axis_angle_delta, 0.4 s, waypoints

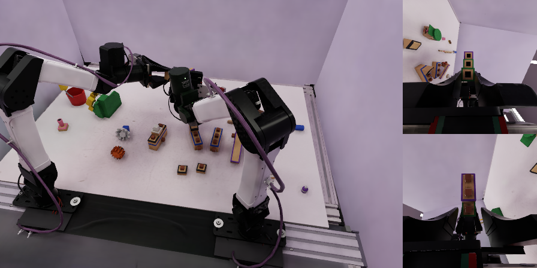R 397 -21 229, 97 14 -18, -19 8 -98, 61. L 415 14 229, 63 -75 -18, 18 -9 98, 31. Camera -346 -219 727, 70 11 -71, 15 -99 0

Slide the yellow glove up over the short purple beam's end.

right position: 0.0 0.0 0.1; rotation: 0.20 -0.97 0.15 0.3; gripper: 2.0
left position: 0.0 -0.1 0.0; rotation: -0.06 0.19 -0.98 0.5; gripper: 1.9
